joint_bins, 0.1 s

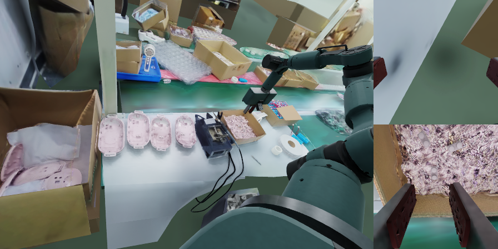R joints 32 11 122 53 126 -54 -13, 421 -873 104, 1 0 -100, 44 90 0, 27. L joints -84 -90 106 -104 20 45 -21, 512 395 -186, 55 -1 -84, -2 -100 0, 86. Base. Head -47 55. Camera 290 -38 641, 32 -62 -72, -68 -68 28

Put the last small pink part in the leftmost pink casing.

122 129 129 127 132 131 126 76 128 128 128 128 128 128 128 255 128 128 128 128 128
